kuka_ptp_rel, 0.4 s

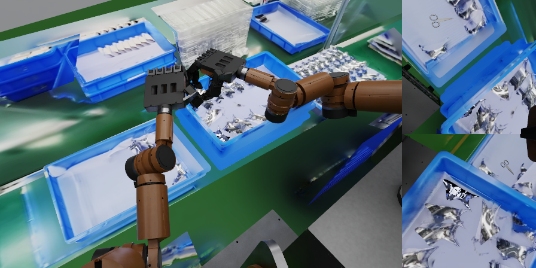R joints 150 -82 24 76 -31 -60 -85, 569 -58 338, -2 39 -92, -97 21 11, 39, tips -93 -72 151, -108 -128 147, -72 -132 147, -37 -90 42, -19 -109 35. L joints -114 -97 -87 86 -43 -6 -148, 573 -9 357, 6 -50 -86, 100 2 6, 47, tips -95 74 149, -103 123 148, -77 140 150, -37 91 42, -18 109 35. Camera -5 353 986, 50 -36 -79, -59 -81 0

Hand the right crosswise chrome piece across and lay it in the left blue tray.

R: GRIP(37.1)
R: SET_thumb({thumb_x 1.0, thumb_y 0.3, thumb_z 0.1})
R: SET_index({index_x -0.3, index_y 0.2, index_z -1.2})
L: PTP_REL {A1 0.44, A2 -0.24, A3 0.51, A4 0.04, A5 0.25, A6 0.57, A7 0.10}
L: GRIP(31.4)
L: SET_thumb({thumb_x 0.1, thumb_y 1.2, thumb_z -1.1})
L: SET_index({index_x -0.4, index_y -1.5, index_z -5.3})
L: SET_middle({middle_x -0.1, middle_y -1.7, middle_z -4.6})
